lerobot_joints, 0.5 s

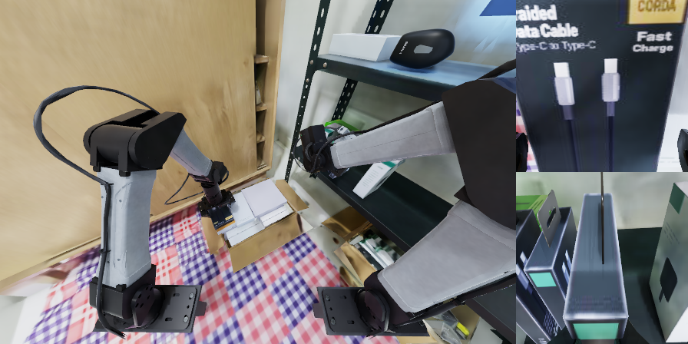R joints 15 100 51 0 67 50, 391 -303 528, 49 -82 -30, -86 -50 -5, 14. L joints -12 130 61 -22 1 -41, 323 180 274, -2 -1 -100, 49 -87 0, 98. Camera -6 0 863, 69 1 -72, 1 -100 0
{"right_j1.pos": 15.2, "right_j2.pos": 100.0, "right_j3.pos": 50.8, "right_j4.pos": -0.2, "right_j5.pos": 66.6, "right_j6.pos": 50.0, "right_grip.pos": 14, "left_j1.pos": -11.8, "left_j2.pos": 130.3, "left_j3.pos": 61.2, "left_j4.pos": -21.7, "left_j5.pos": 0.7, "left_j6.pos": -41.2, "left_grip.pos": 100}

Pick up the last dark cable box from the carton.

{"right_j1.pos": 11.3, "right_j2.pos": 102.3, "right_j3.pos": 49.2, "right_j4.pos": 6.6, "right_j5.pos": 64.3, "right_j6.pos": 42.8, "right_grip.pos": 0, "left_j1.pos": -11.2, "left_j2.pos": 130.4, "left_j3.pos": 60.3, "left_j4.pos": -21.0, "left_j5.pos": 0.5, "left_j6.pos": -40.1, "left_grip.pos": 100}
